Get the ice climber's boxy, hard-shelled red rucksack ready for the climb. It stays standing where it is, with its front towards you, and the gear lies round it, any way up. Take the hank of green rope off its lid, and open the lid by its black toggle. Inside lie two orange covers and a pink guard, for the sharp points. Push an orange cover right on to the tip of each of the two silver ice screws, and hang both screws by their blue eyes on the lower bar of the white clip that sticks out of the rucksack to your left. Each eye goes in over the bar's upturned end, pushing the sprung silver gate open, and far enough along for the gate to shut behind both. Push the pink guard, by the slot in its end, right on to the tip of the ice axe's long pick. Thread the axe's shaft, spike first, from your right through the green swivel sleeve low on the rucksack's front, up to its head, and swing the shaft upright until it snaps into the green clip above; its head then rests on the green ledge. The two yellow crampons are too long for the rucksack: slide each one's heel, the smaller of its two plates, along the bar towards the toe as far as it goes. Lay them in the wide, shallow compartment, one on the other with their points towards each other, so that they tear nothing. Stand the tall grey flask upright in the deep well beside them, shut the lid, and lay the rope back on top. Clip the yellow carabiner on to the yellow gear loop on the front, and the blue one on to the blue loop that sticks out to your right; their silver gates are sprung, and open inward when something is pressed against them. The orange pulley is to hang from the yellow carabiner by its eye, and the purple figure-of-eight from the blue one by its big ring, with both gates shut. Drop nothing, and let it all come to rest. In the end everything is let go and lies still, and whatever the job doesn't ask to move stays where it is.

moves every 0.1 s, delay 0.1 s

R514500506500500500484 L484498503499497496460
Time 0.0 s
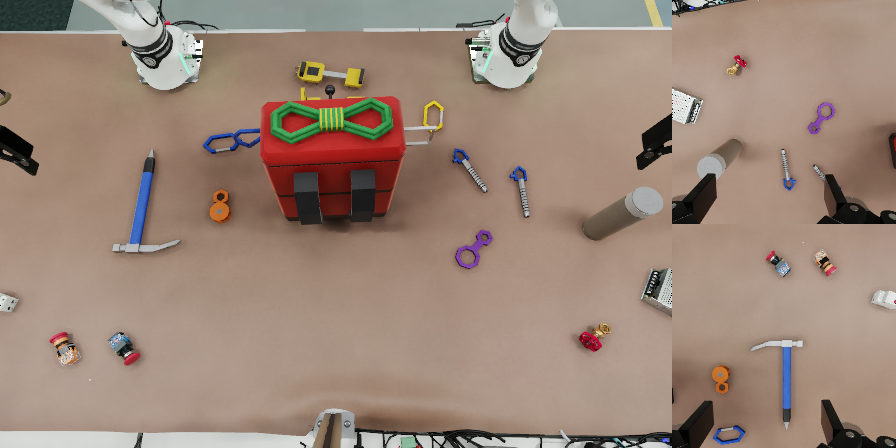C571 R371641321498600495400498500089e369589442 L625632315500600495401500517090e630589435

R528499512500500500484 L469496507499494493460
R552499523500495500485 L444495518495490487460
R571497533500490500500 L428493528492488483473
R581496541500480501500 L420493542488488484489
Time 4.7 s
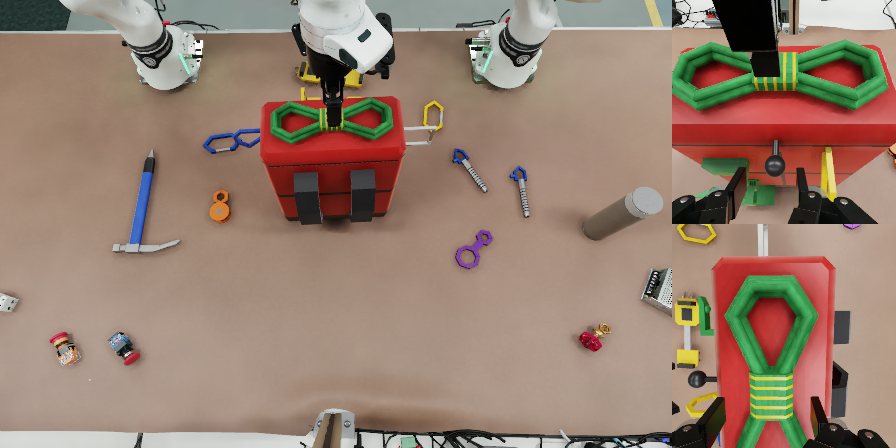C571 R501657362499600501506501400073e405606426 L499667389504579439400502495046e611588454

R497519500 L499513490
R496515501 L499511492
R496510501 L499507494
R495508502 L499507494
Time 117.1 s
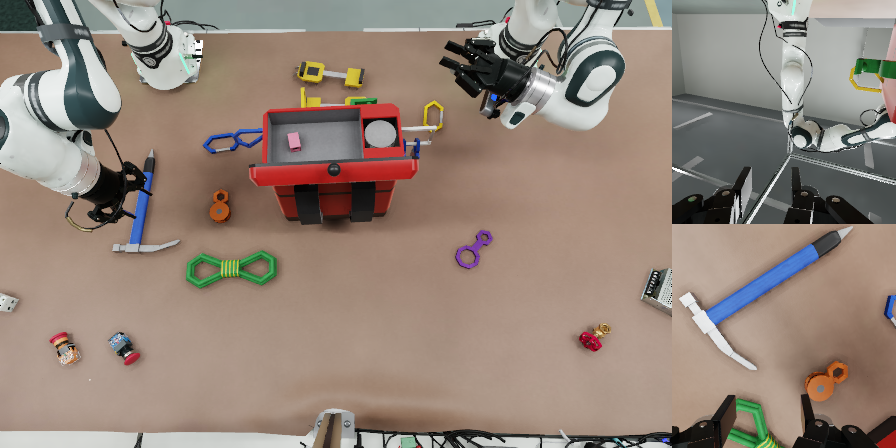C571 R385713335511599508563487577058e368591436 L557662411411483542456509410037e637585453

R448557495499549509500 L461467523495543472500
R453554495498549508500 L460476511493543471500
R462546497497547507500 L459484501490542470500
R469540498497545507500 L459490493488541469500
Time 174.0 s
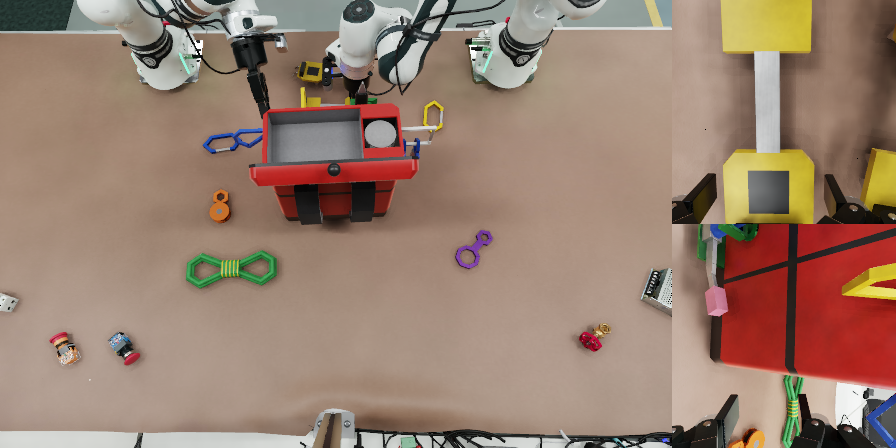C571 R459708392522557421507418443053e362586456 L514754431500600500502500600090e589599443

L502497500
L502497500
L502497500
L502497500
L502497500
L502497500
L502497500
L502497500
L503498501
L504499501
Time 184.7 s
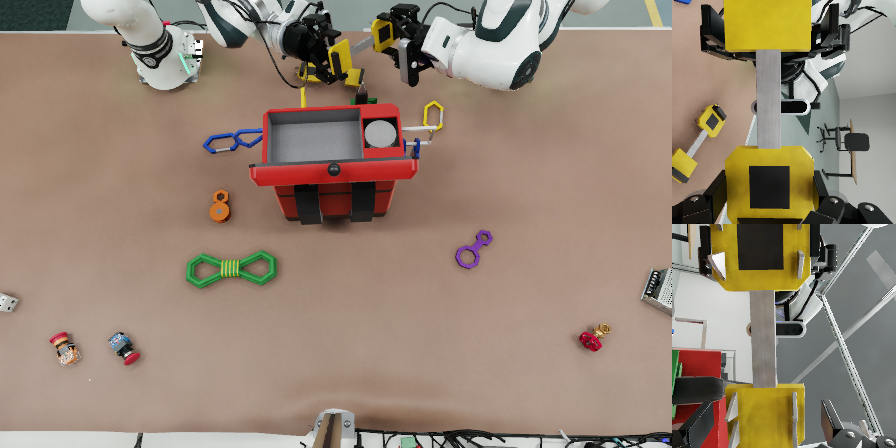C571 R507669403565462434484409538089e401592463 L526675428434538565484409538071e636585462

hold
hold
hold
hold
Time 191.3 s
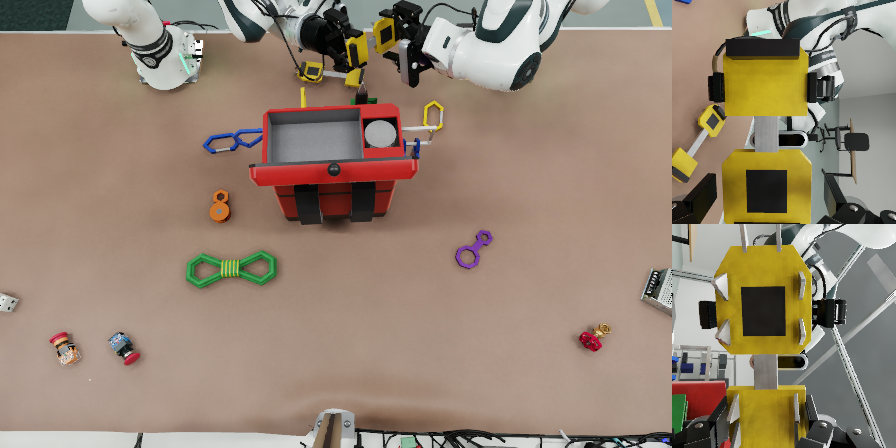C571 R517671410565462434484409538062e408596466 L527675428434538565484409538090e636585462

R498499501 L516489484
R499498501 L521486480
R498487512 L520488486
R498476522 L517491492499504499500
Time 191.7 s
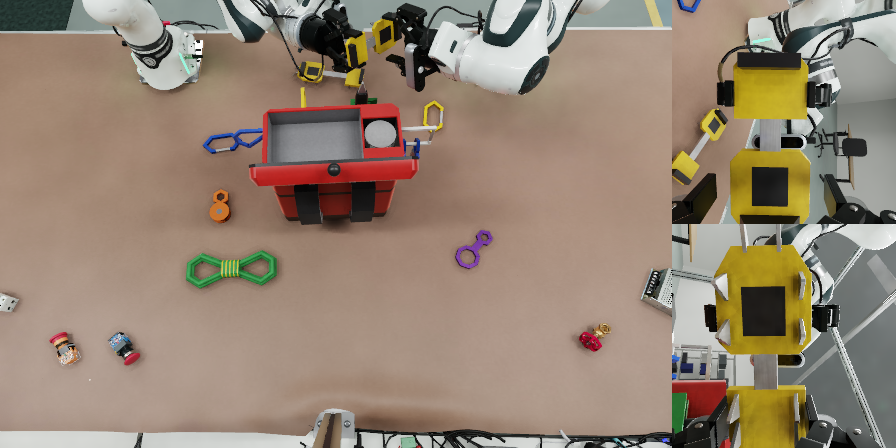C571 R517671410565461434484409538062e406595466 L529673423432537563485408537090e637585462

R493456536 L513494498498504498500
R487440545 L510496501498504498500
R476433537506501504490 L510496501498504498500
R466432525512501506490 L510496501499504498500
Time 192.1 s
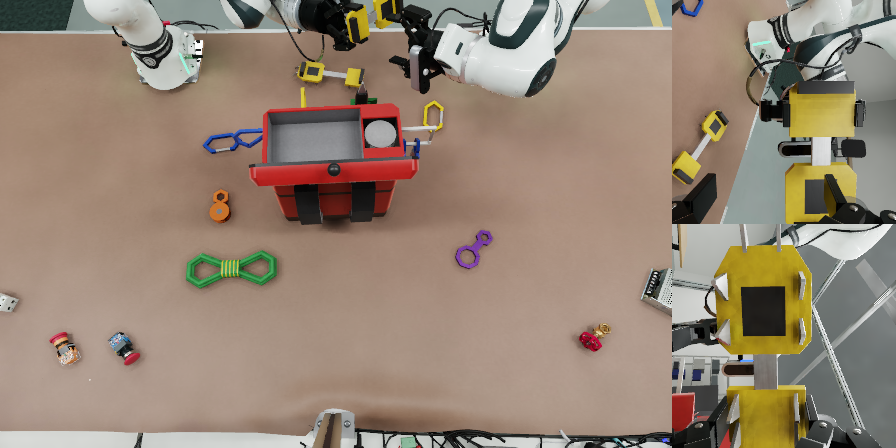C571 R516656422566460437481409538062e393591465 L530673422432537563485408537090e637585462

R461443506524500511490 L509496501499503499500
R459454494533499515490 L506496500
R460465485539499518490 L505498512494502498500
R462470480541499519490e395517479 L505499525488503497500
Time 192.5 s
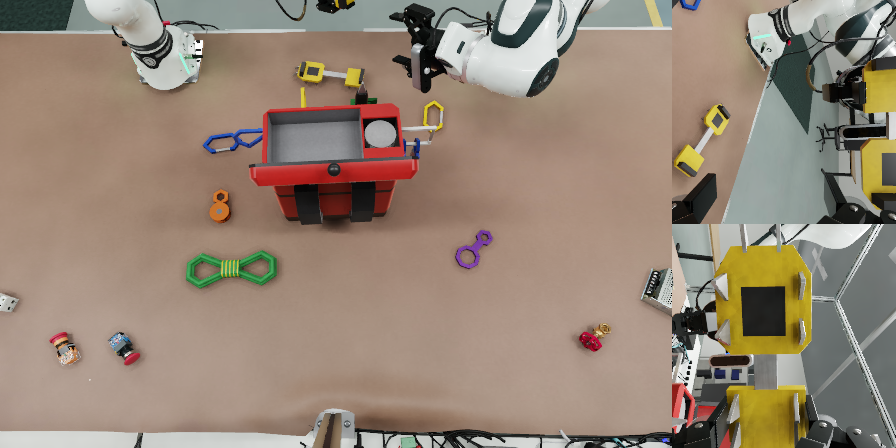C571 R509643423569482430491402516062e366586461 L532672422434539565485409538090e637585463

R466477475541501518490e421520486 L494511542477507494500
R472480473540502517490 L483524556467509491500
R480485471538503516490 L468540561463511490500
R486489469537503516490 L459550560463512489500
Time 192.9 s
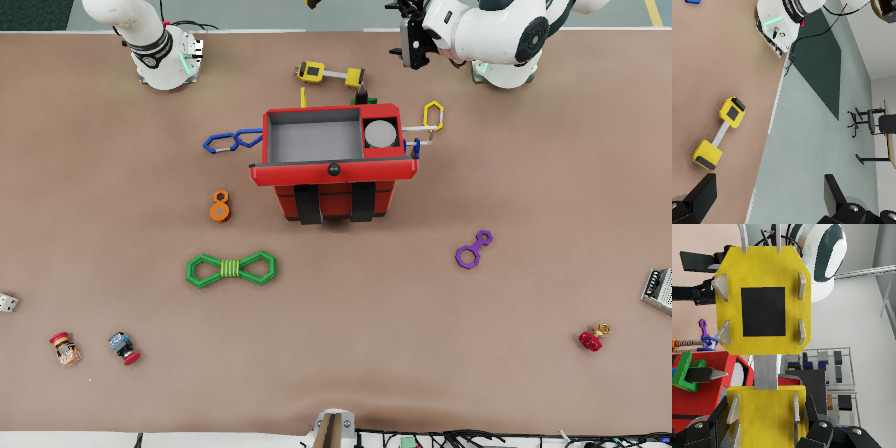C571 R494637413565532431512406468062e338593454 L528676434445560558483424563090e641586471

R487495464537505517490 L454558551466513489500
R488498461537506518490 L450563543470514489500
R488504456537509518490 L445567535474514489500
R488508452538510519490e537490479 L439569531477515488500
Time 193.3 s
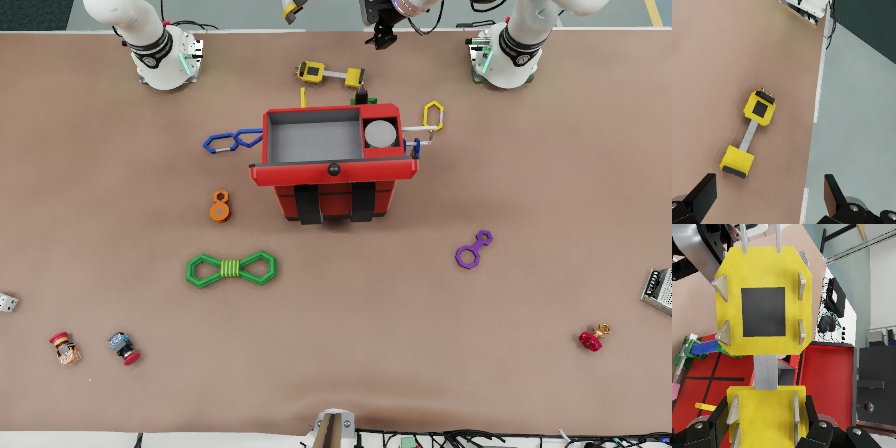C571 R486639402552564444522426436062e334595450 L517690448458581540485450585090e638586475

R491517446537513520490e554483485 L435569528480516488500
R495523439535515521490 L432568527483516488500
R502531435531517522490 L435565525486515489500
R509537433527517522490 L438562524488514490500
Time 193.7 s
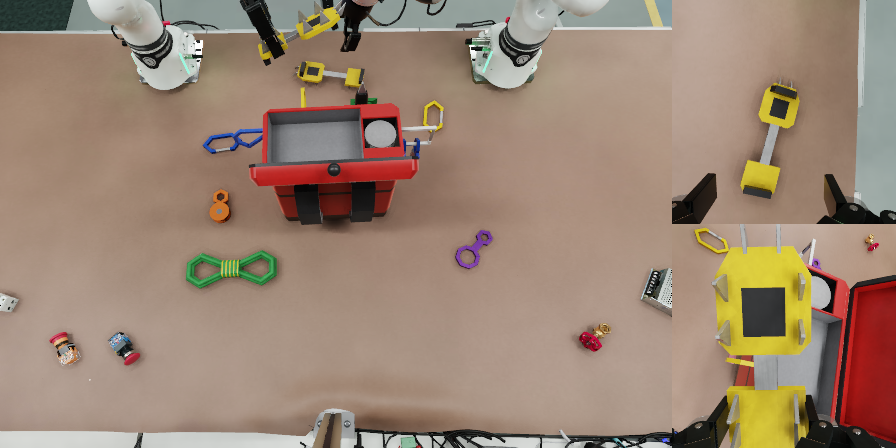C571 R473650383528593476521470407062e345593443 L501710456478596517496481598090e616587463

R515537437521516521490 L443561523489516489500
R519532443514514519490 L447562524488518487500
R523514456504510515490 L461547522493513489500
R526506463497507513490 L471541519494511490500
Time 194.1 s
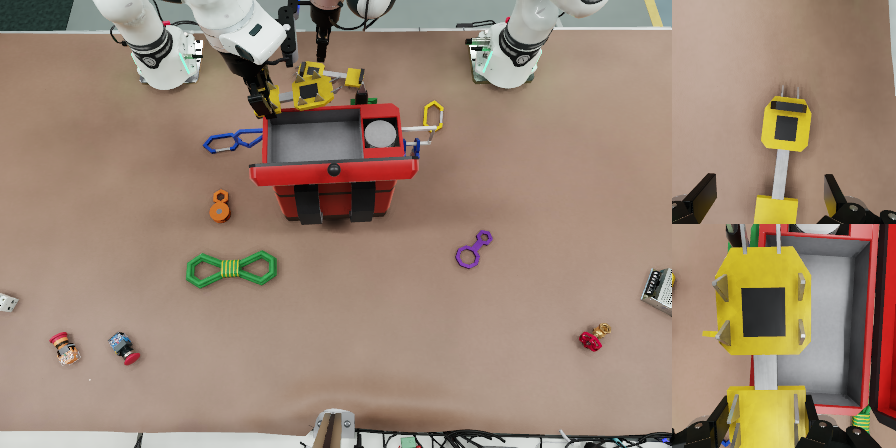C571 R470666367511599503509502400062e373589445 L488725460491600504510496599090e595594450

R527507471497505512490e608523530 L480536514494510491500
R523505479497502509490 L488526511496508493500
R518501484498500505490 L492518512498505495500
R518495492 L495512512500503497500
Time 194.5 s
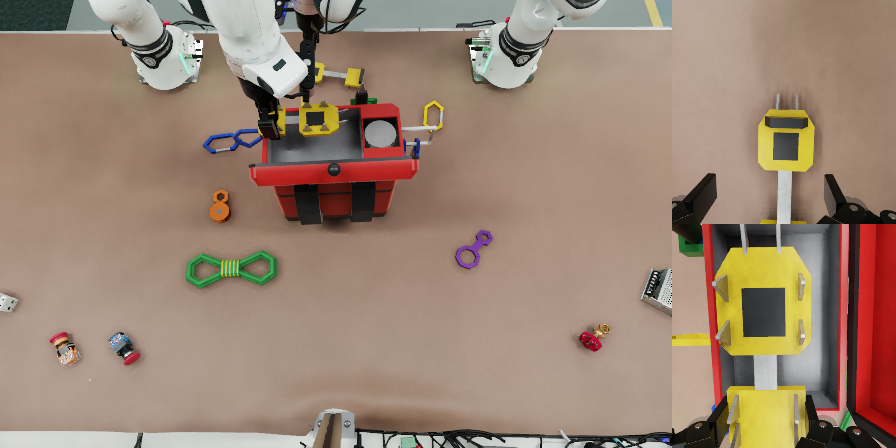C571 R472671360499600500503501400062e396592453 L483732461498600499516501599090e584601448

R518490499 L497509511
R519488501500498497490 L499509511
R519489502500498497490 L499509512
R516492501 L499509511
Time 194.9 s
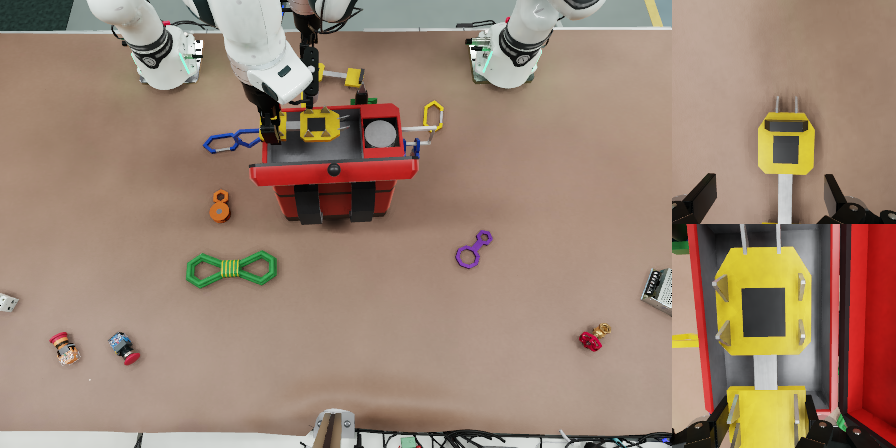C571 R474669360500600501504501400062e400593453 L483732462499600499517501598090e583602448

R511497499 L499507508
R506501498 L499504504
R502503497
R499503497 L499499498
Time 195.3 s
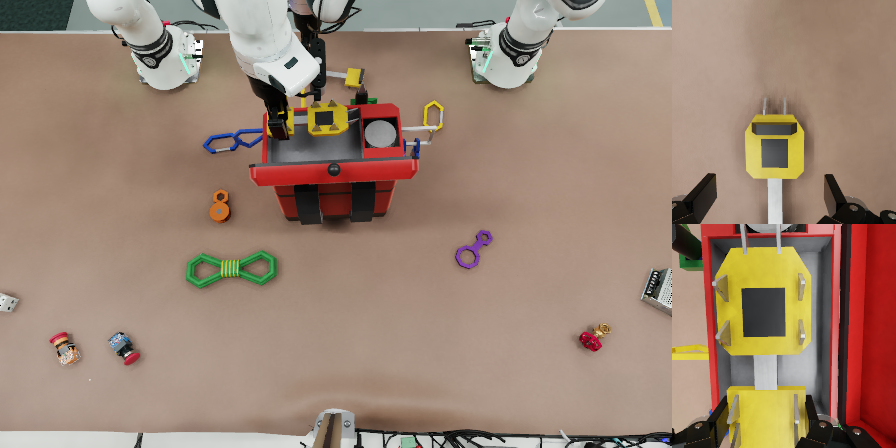C571 R477668360501600500505500400062e401594453 L483735464500600500518500598090e581603448

R499501498 L500498498
L501498499
R499498501
R499498501 L502499500
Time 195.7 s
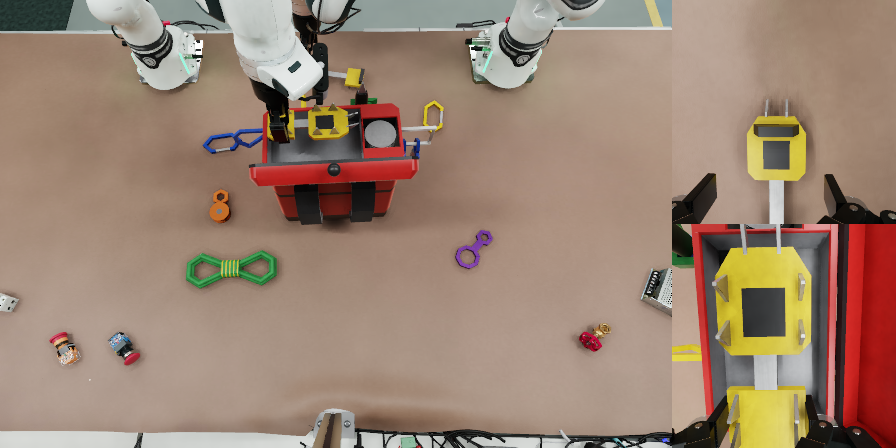C571 R476668359499600500505500400062e403594453 L482734464500600499518501598090e581603448

R499499502 L502499500
R499499502 L502499500
R499499502
R499499502
R499499502
R499499502
R499503502
R500508502
R500514502
R500519502
R501525500
R503528500
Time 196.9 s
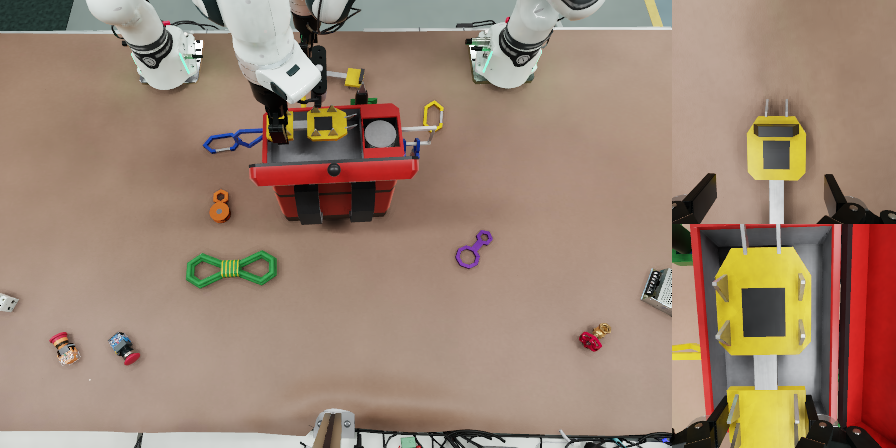C571 R476671360499600501504501400062e403594453 L482734464500600499518501598090e581603448

R504531500
R504532500
R504525500
R504523499
